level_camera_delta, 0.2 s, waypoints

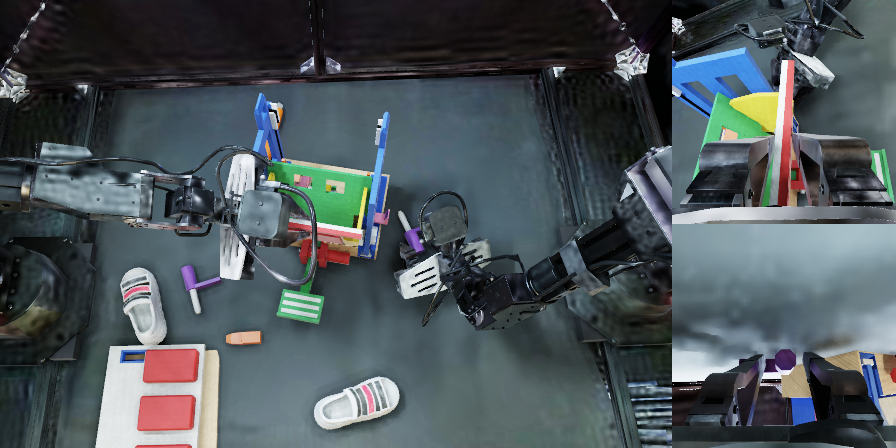R 124 823 311, -34 61 72, -92 -6 -39, 36. L -53 646 271, 75 65 12, -11 30 -95, 11. Camera 837, -1 92 39, 100 1 0

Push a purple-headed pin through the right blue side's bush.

R500500500500500500501 L499496498500501499489
